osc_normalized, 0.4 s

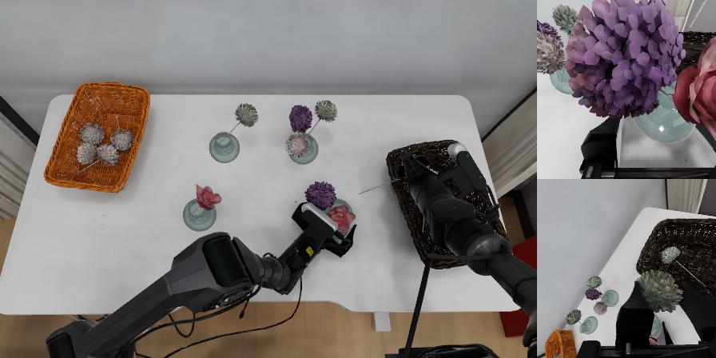R 358 -295 206, 73 -11 -68, -59 -60 -54, 51. L 328 -157 29, 73 -60 -31, -64 -77 -1, 99. Camera 3 5 907, 43 0 -90, 2 -100 1

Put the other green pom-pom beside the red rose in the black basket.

[0.035, -0.134, 0.042, -0.012, 0.108, 0.339, 0.43, -0.204, 0.256, 0.062, 0.033, 0.026, -0.010, -1.00]
